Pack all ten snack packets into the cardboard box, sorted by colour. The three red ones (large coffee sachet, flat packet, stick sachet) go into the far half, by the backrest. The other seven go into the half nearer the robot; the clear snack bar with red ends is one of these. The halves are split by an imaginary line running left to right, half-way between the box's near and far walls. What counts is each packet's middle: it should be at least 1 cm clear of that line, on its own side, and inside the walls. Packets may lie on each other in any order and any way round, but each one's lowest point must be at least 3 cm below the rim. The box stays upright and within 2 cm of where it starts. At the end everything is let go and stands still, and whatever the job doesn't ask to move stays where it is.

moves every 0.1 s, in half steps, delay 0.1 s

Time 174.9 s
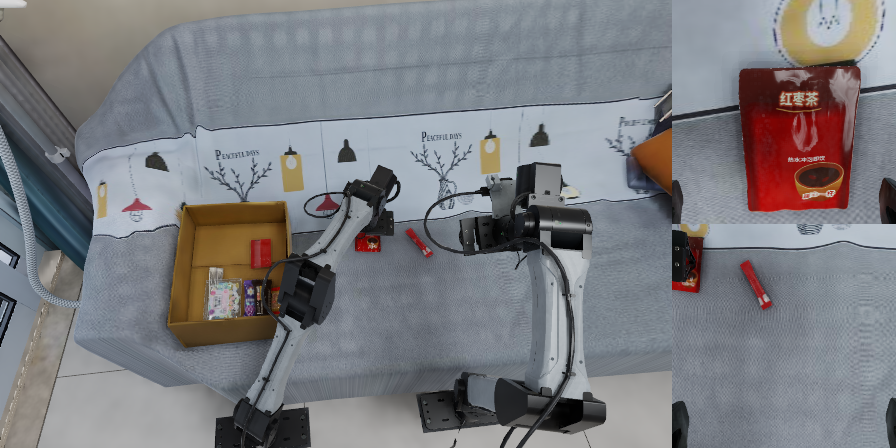C558 R570677348491588547599504513098 L511735388502596528600498501098

L521498509507498497500
L519498509505498497500
L519498507505498497500
L519498507
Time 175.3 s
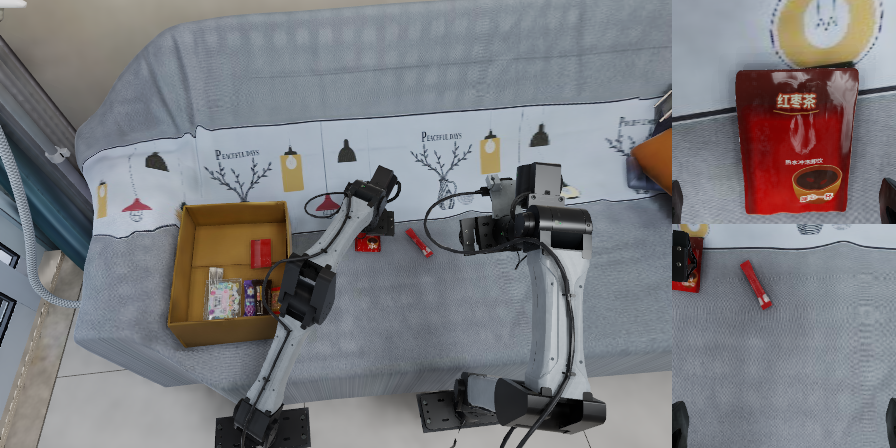C558 R570677348491588547599504513098 L511736388502596528600497502098

L517500507
L519500505
L518500505
L517500507
L518500505
L518500505
L518500505
L518500505
L518500505
L518500505
L518500505
L517500507
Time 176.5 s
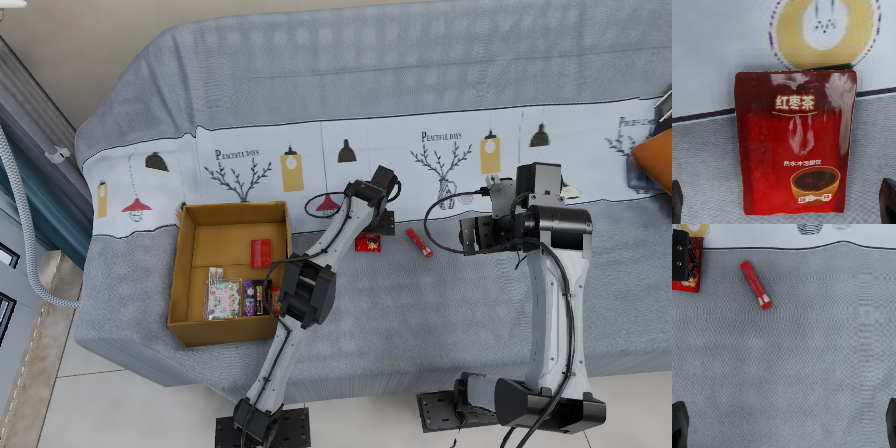C558 R570677348491588547599504513098 L512736388502596529600497502098

L513500506
L507500505
L501498504
L501498504
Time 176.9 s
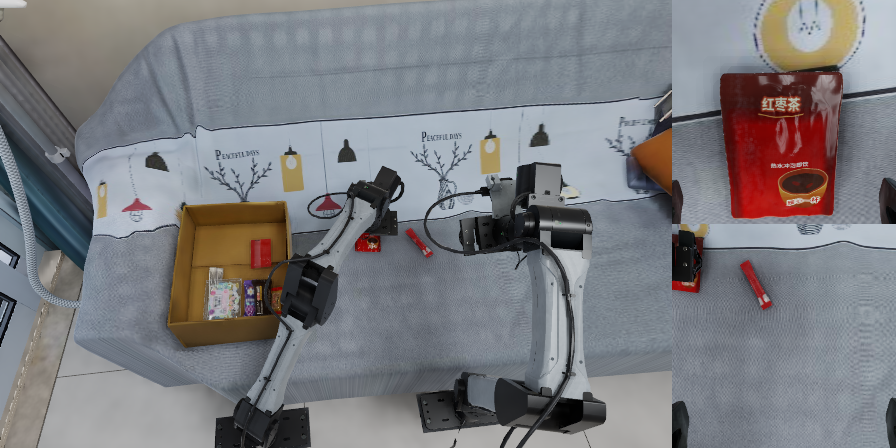C558 R570677348491588547599504513098 L514736389503596529600496502098

L501498504
L501498504
L501498504
L501504504
L502510502
L500512502
L498518498
L497520493500502502500
L497518493
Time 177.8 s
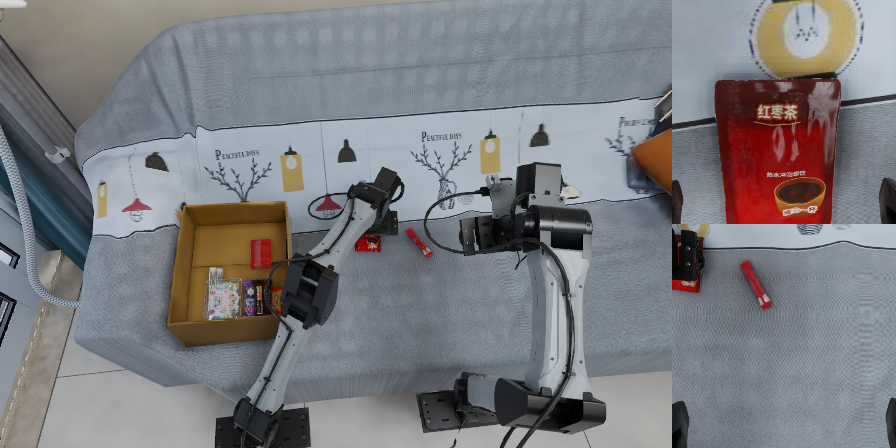C558 R570677348491588547599504513098 L514738389503595530600496502098

L497512493
L500502498
L500496498
L500492498
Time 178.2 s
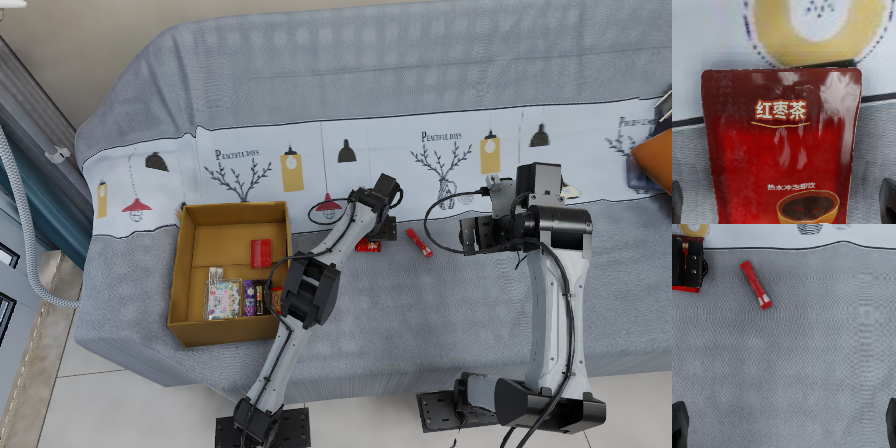C558 R570677348491588547599504513098 L513743388502596528600497502098

L502490498
L502486500
L500488498
L500490500
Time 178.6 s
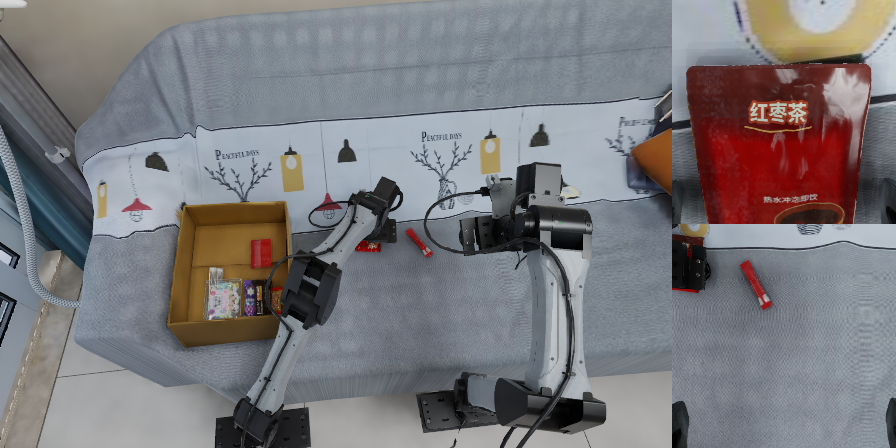C558 R570677348491588547599504513098 L514746388502596529600497502098

L498490498
L500500500500500500500
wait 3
L500498500500500500495
L500500500500500500495
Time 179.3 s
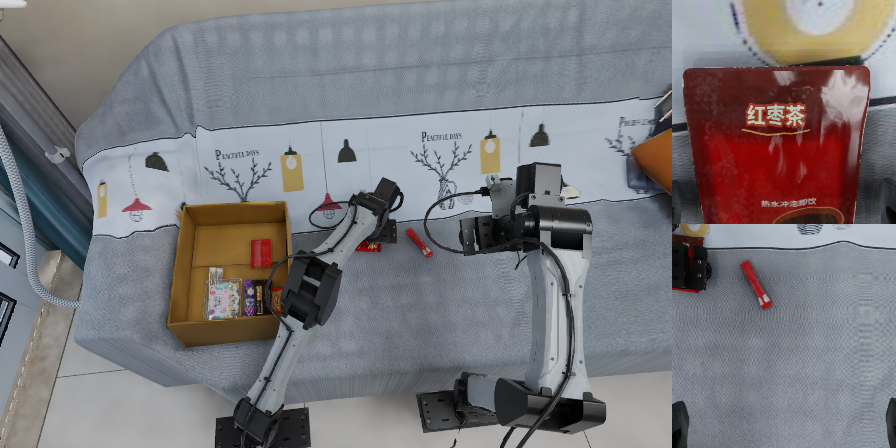C558 R570677348491588547599504513098 L514746388502596529600497502097

L500498500500500500494
L500500500500500500494
L500500500500500500494
L500500500500500500494
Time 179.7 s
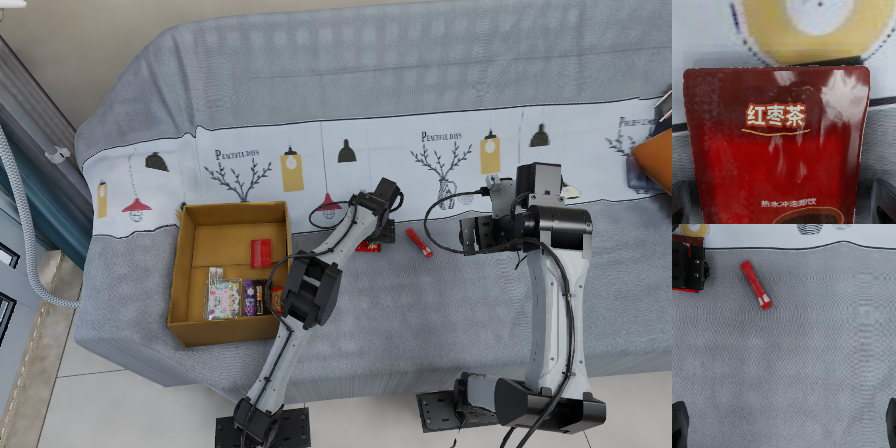C558 R570677348491588547599504513098 L514746388502596529600497502089

L500500500500500500494
L500500500500500500494
L500500500500500500494
L500500500500500500494
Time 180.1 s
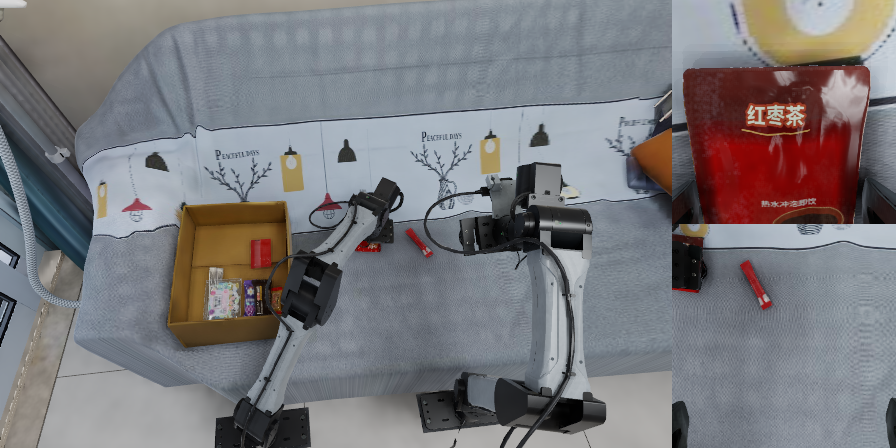C558 R570677348491588547599504513098 L514746388502596529600497502080

L500500500500500500494
L500500500500500500494
L500500500500500500494
L500500500500500500494
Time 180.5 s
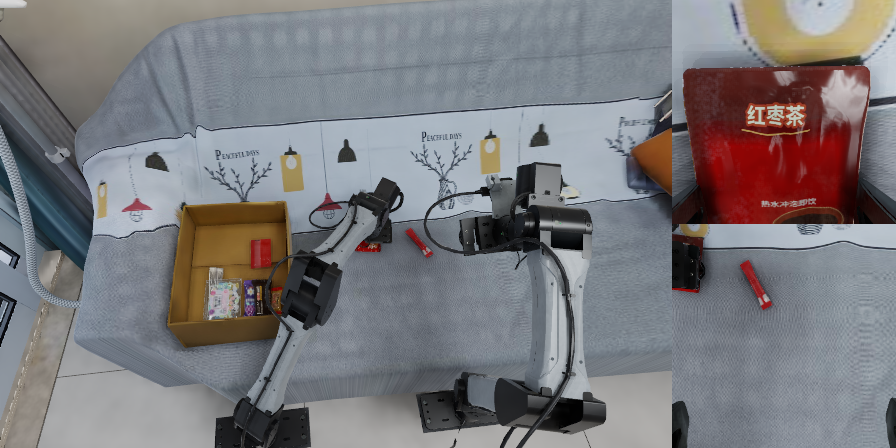C558 R570677348491588547599504513098 L514746388502596529600497502072

L500500500500500500494
L500500500500500500494
L500500500500500500494
L500500500500500500495
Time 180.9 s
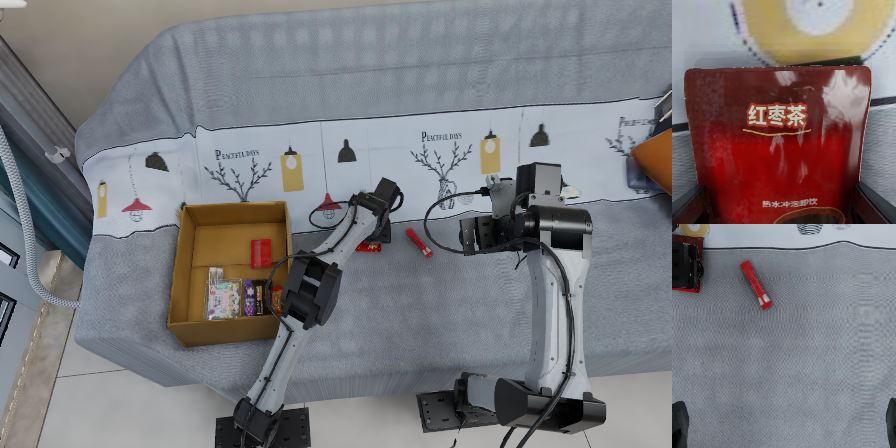C558 R570677348491588547599504513098 L514746388502596529600497502067

L500498500500500500495
L500500500500500500507
L500502500
L500506502
L500508502
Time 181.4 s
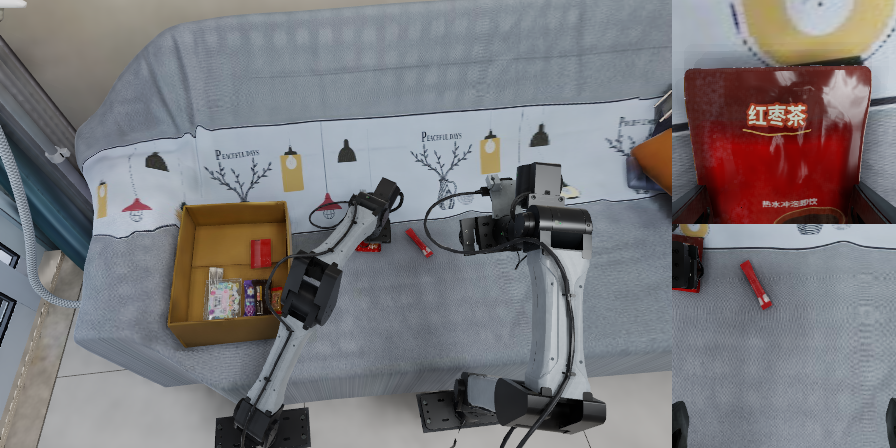C558 R570677348491588547599504513098 L514746389502596529600497502067

L500500500
hold
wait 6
L494470497
L490438497
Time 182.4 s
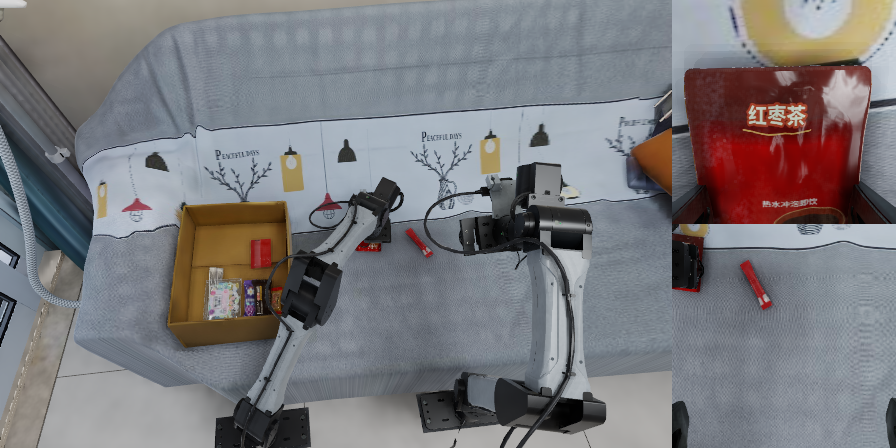C558 R570677348491588547599504513098 L514746389502595530600497502067

L469400491
L446380482498498502500
L422380468
L407362470500498500500
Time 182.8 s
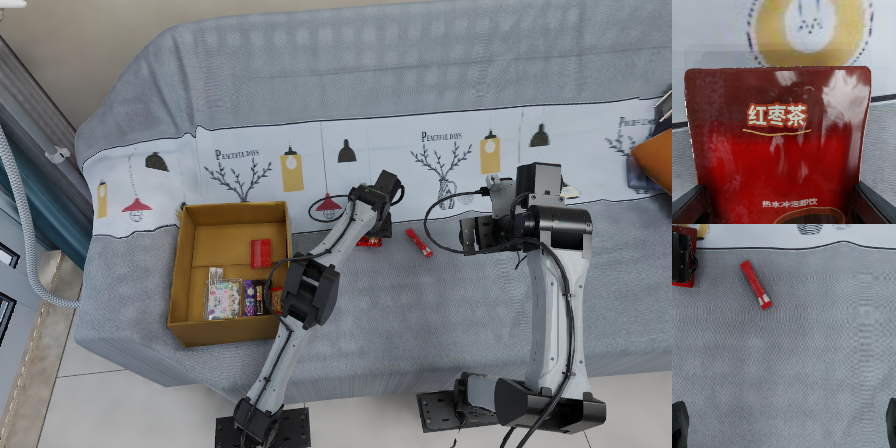C558 R570677348491588547599504513098 L513738388502596529600497503067

L426372481
L431390475
L436416466498502498500
L425434458494502501500
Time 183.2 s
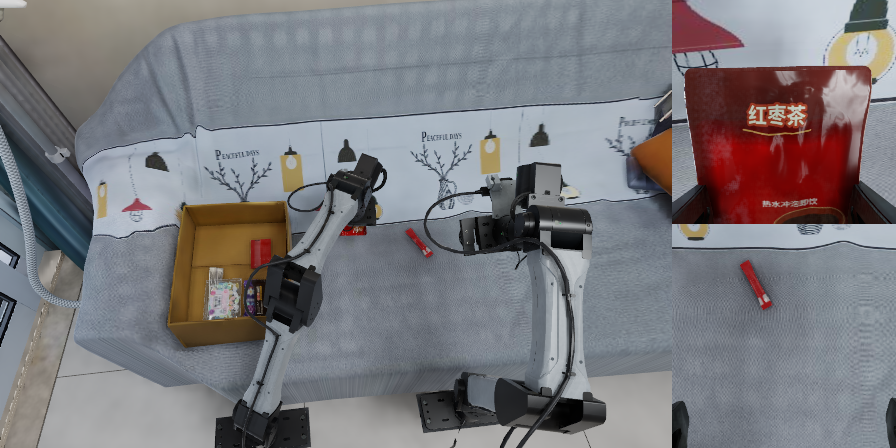C558 R570677348491588547599504513098 L502723388501595533600496506067

L419430458
L413422459
L413416459501502494500
L417422457501504494500
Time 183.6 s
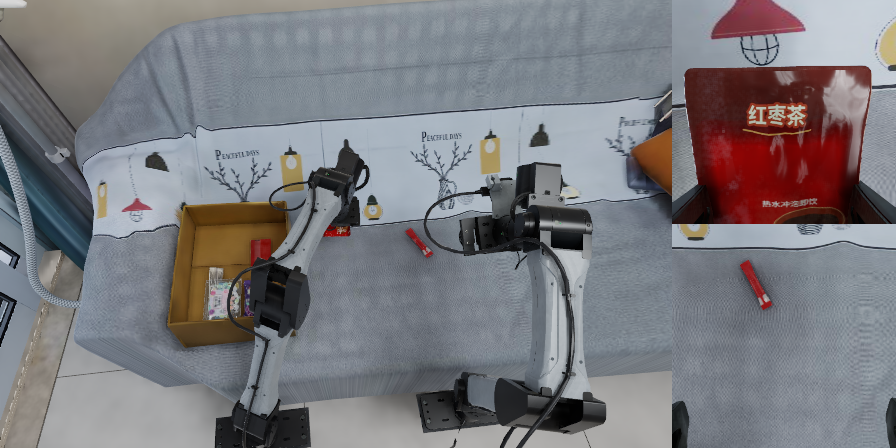C558 R570677348491588547599504513098 L490718385498595530600499508067

L420430456501504494500
L420440454499504494500
L420444452499506494500
L420448452499506494500
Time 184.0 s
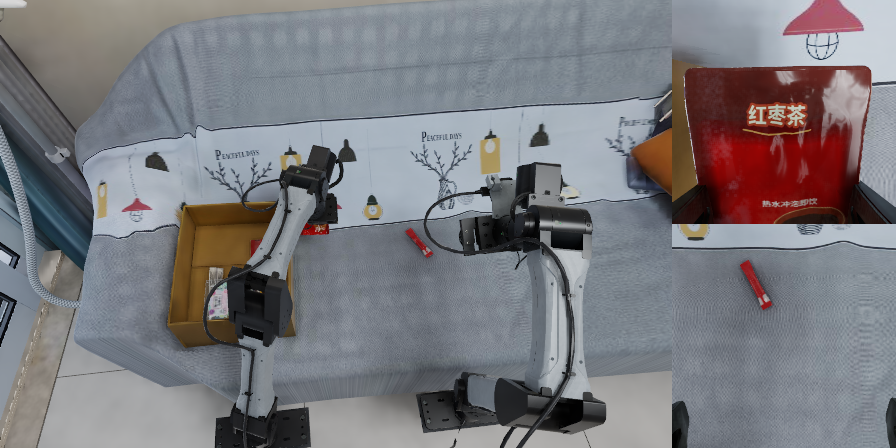C558 R570677348491588547599504513098 L477711382498595531599499511067

L420450452501506494500
L423454450501506494500
L423458450501506494500
L422462452501506494500
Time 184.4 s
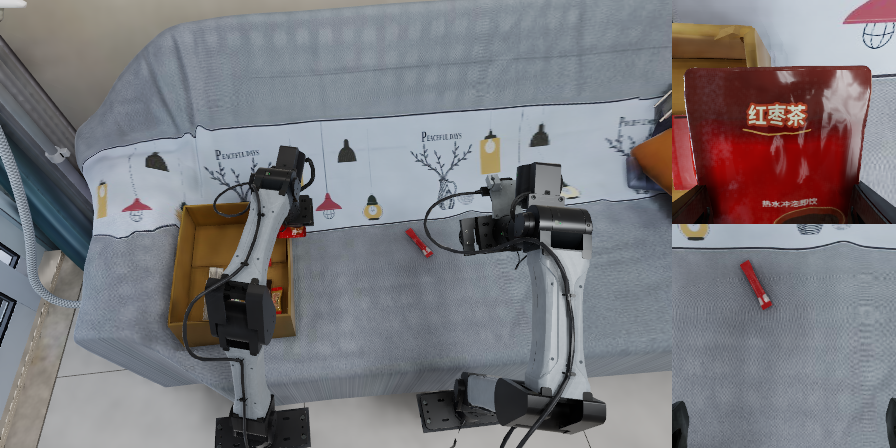C558 R570677348491588547599504513098 L463707378497595530599499513067

L424468452503506494500
L425474450503506492500
L428478453503508492500
L429480463507508493500
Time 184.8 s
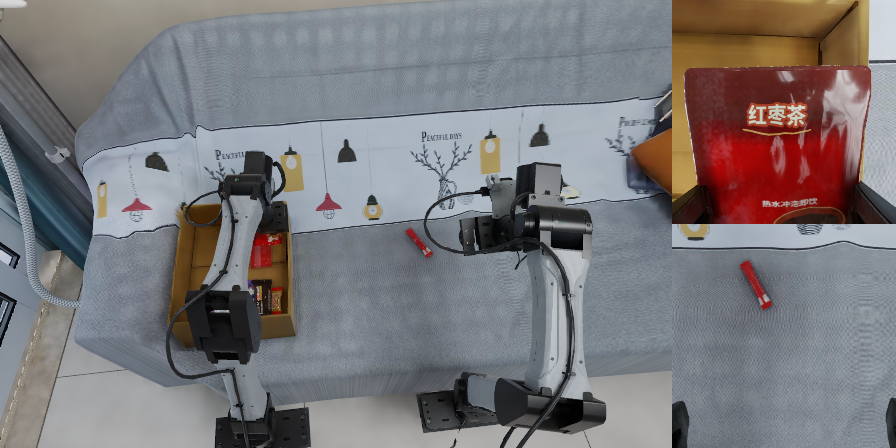C558 R570677348491588547599504513098 L449707372496596527599500515067

L432484468509508493500
L433494472511508494500
L435498476513508494500
L438508481515508494500
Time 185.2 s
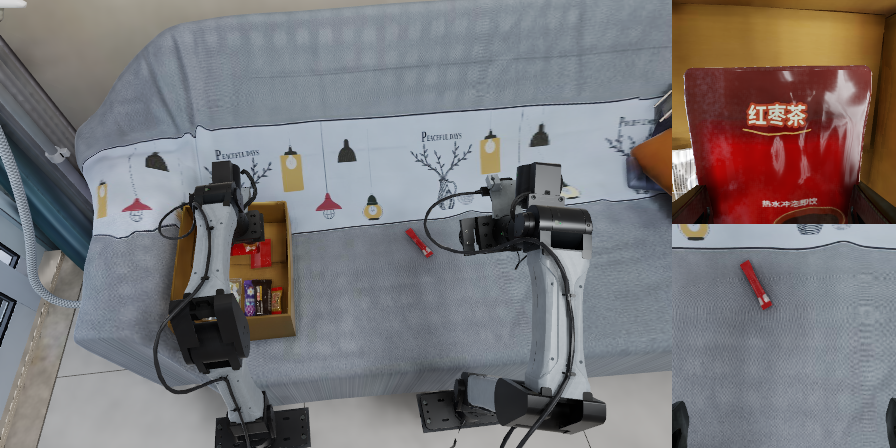C558 R570677348491588547599504513098 L435710367497597524599499517067

L443514487515510494500
L453522493515510496500
L458528500517510496500
L467538505517510496500
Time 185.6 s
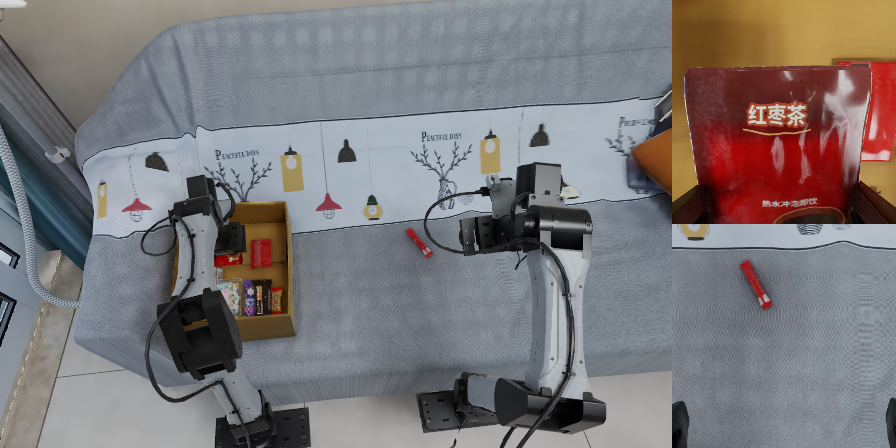C558 R570677348491588547599504513098 L425717363497597523598498518067

L474540510517508496500
L484528514517508496500
L493524517515508496500
L496526516513508496500
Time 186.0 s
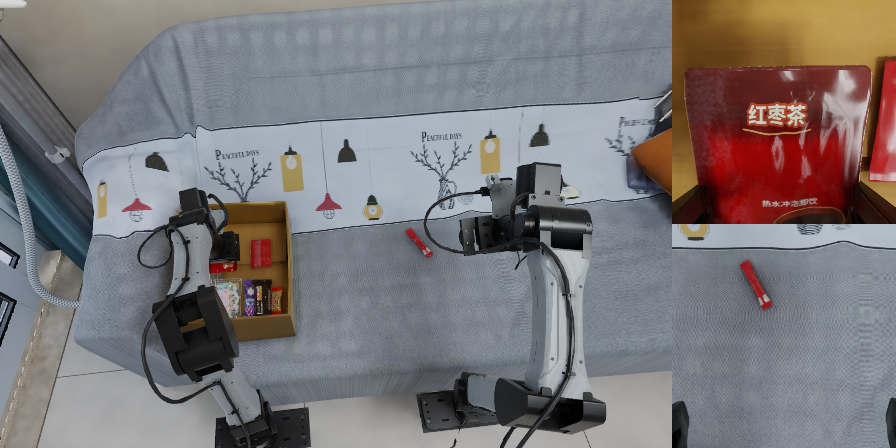C558 R570677348491588547599504513098 L420725363497597526599499517067

L498530512509506493500
L499532508507506493500
L501526504505506493500
L504522503505506493500
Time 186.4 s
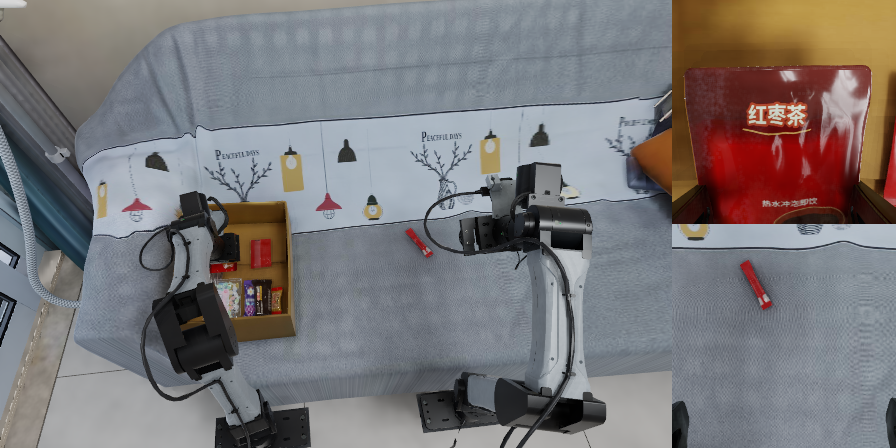C558 R570677348491588547599504513098 L419728365497596528599499516067

L504520503505504493500
L504524501505504493500
L504526501503504492500
L504526501503504492500
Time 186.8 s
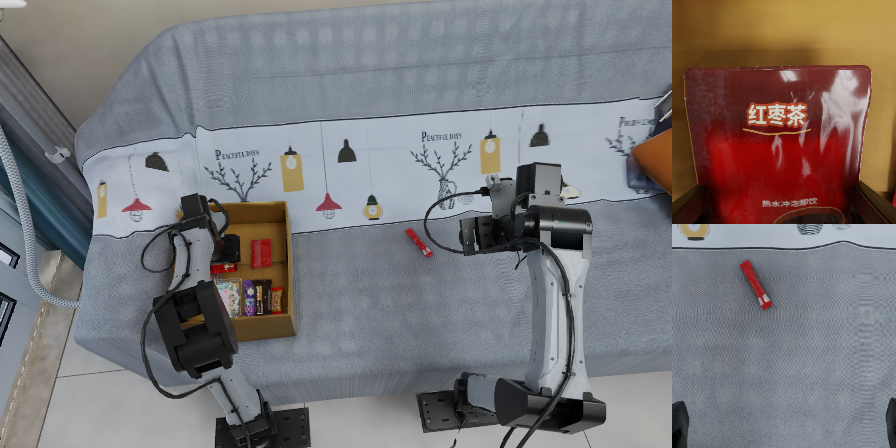C558 R570677348491588547599504513098 L419731366497596529599499516067

L504518501503504492500
L504512499503504492500
L505510497503504492500
L505510497503504492500
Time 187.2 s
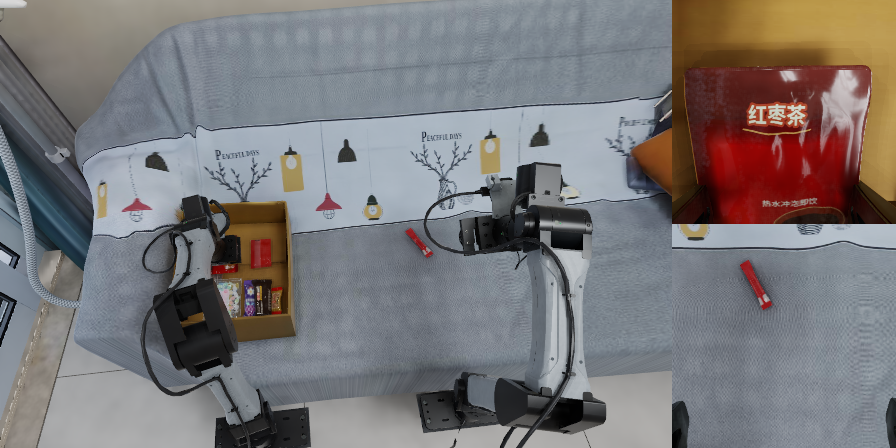C558 R570677348491588547599504513098 L418732366497596529599499516067

L505510497503504492500
L505510497503504492500
L505510497503504492500
L505510497503504494500
L507508497501504496500
L507506495
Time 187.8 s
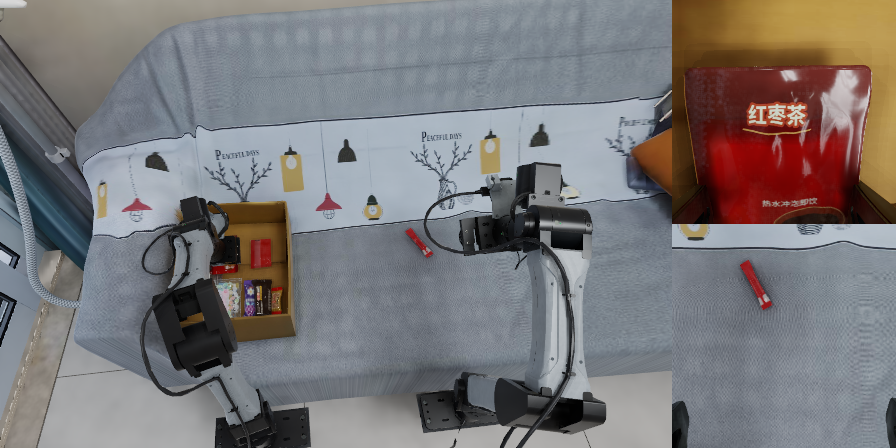C558 R570677348491588547599504513098 L418733366498595530599497515067

L507506495
L507506495
R494522513500500500460 L507502495501502496520
R486542528500500500460 L507498495501502496520
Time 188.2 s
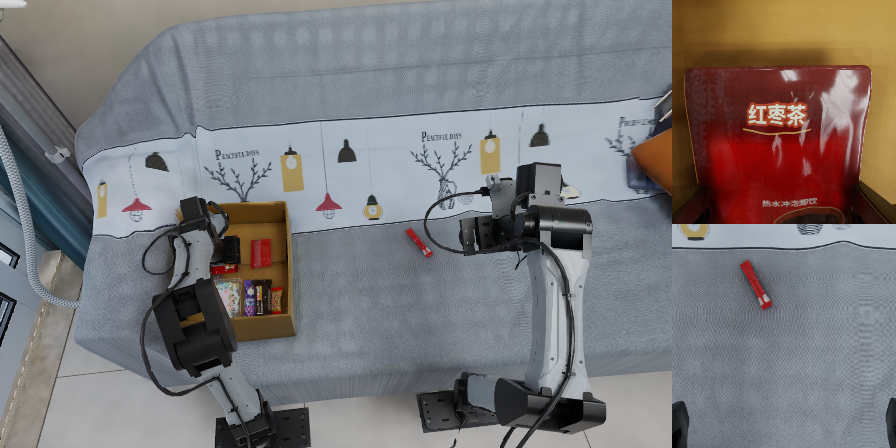C558 R570678348491588547599504513089 L418733366499595531599497515071

R480560541498496498464 L504468488500500498512
R478560551501494496483 L500434486
R486550554503494496491 L497406477502494500500
R490550555501494494500 L494380473504488503500
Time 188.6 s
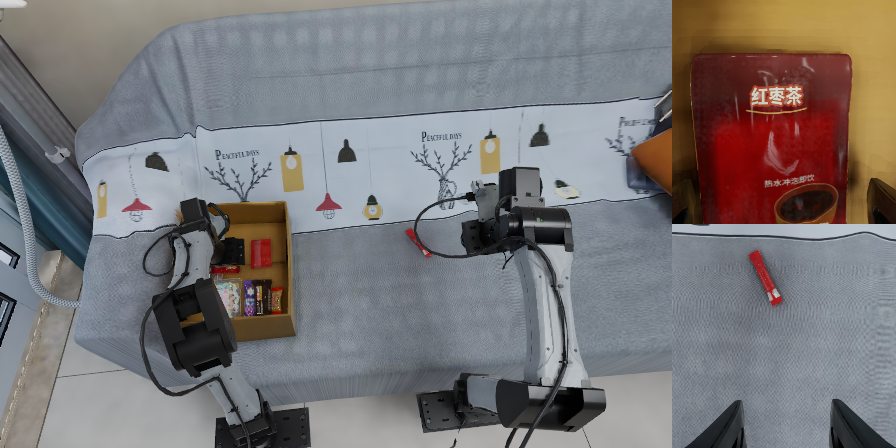C558 R566687351488589543598505517043 L419733365500596529599495515086

R492546551501492494500 L493362467508484503500
R494534540501492494500 L497380469506486503500
R495534536499490494500 L492390458503482505500
R493538535499488494500 L488396448501476504500
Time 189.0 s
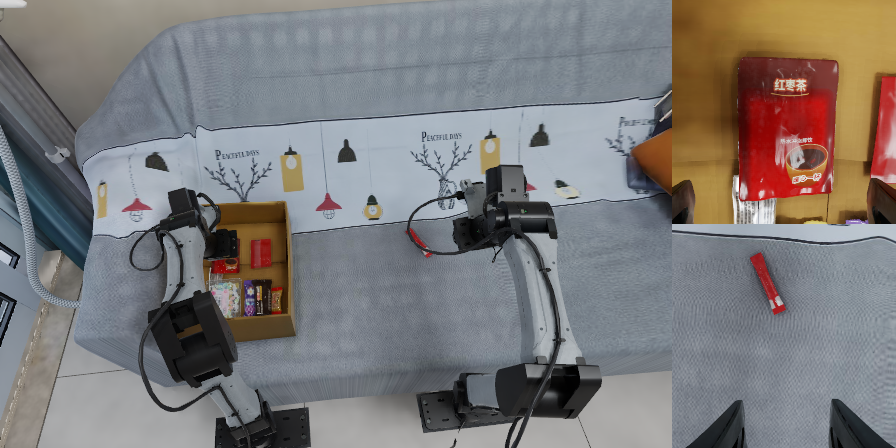C558 R565693357487590541598504520043 L417720364499595532598495518086

R488548537495484493500 L481390437503472505500
R489542531497486493500 L482396447505476507500
R489546535495484493500 L476396442507474509500
R486550536495482493500 L473400435505472509500
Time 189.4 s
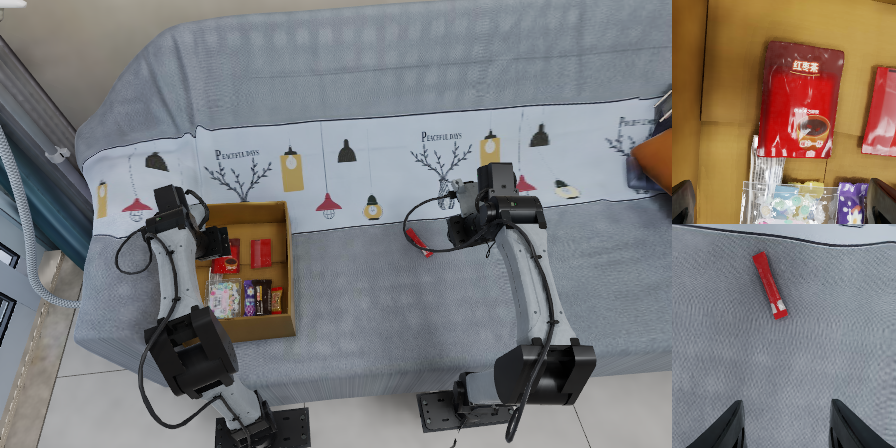C558 R563698361487591538597504525043 L415710358497594533596494527086

R486552536495480493500 L474408433503472509500
R482562540493478493500 L466406428504470511500
R479568543493474493500 L467406422506470511500
R476576549491472493500 L462410413508468511500
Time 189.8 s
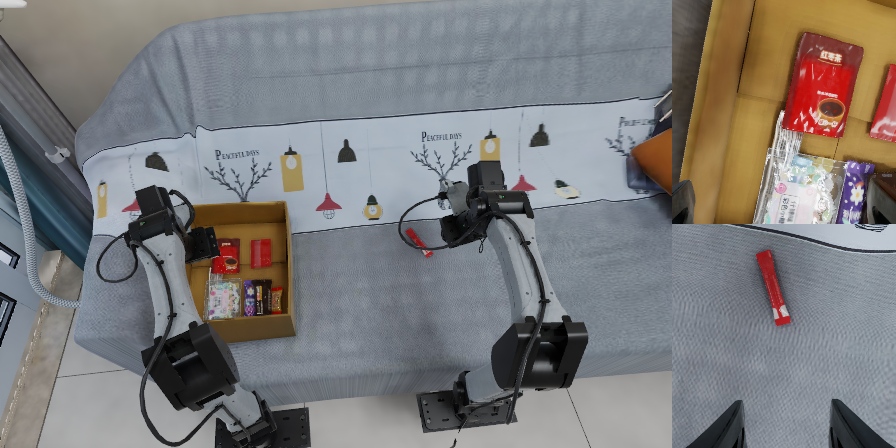C558 R562705366486593533594502533043 L411702352492594534593495537086

R478580549491470493500 L459410411508468511500
R477580547493472495500 L459416409508468511500
R476574549494472497500 L459422409509470509500
R472574548496476499500 L459430407509472509500
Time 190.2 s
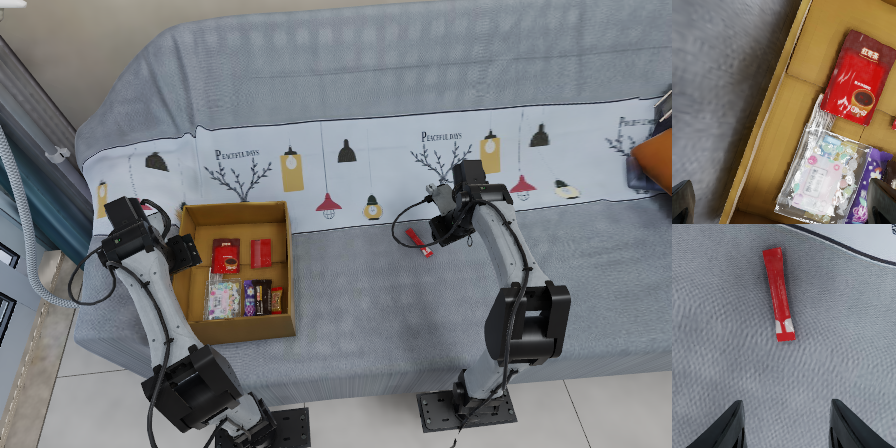C558 R559717372485596525590502544043 L404694341485592535586495550086

R472574548496478499500 L461434409509474509500
R470570550500484502500 L463438409509476509500
R470568550504488503500 L469444412509482509500
R473562544506492503500 L470450415509486507500
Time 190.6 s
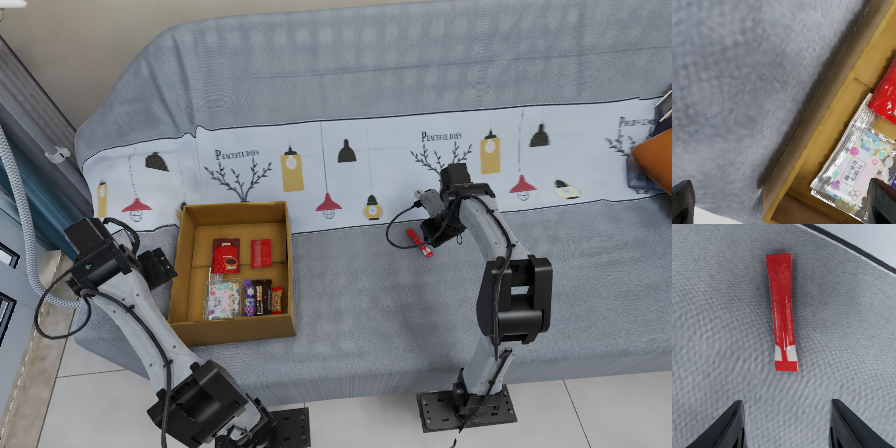C558 R557729378485597520586503551043 L394689328477591535577495564086

R477556535506494503500 L476454419509492507500
R483546522504494503500 L493462442505498505500
R487536508 L499466453504502503500
R490526502 L502468460504506503500
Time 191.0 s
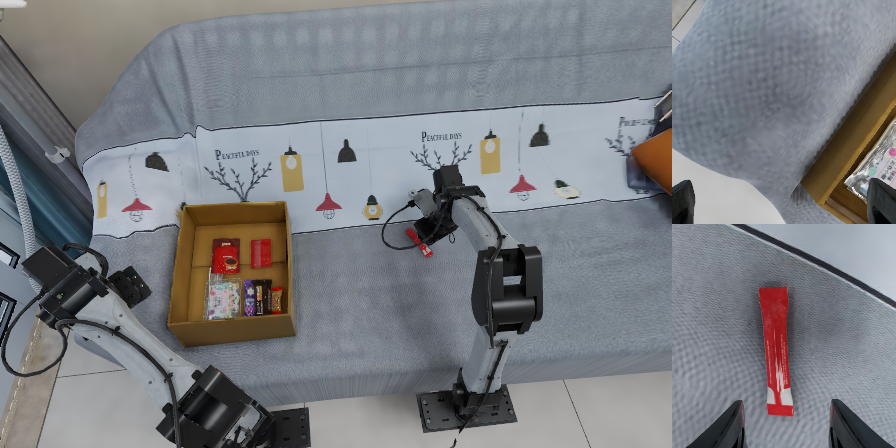C558 R555735383485596523585501552043 L386686317472590535571495570086

R490522500 L498466457505506505500
R490522497495496503500 L498464461503504505500
R491522495493496503500 L504464472503506507500
R491522495493496503500 L507464479503506505500
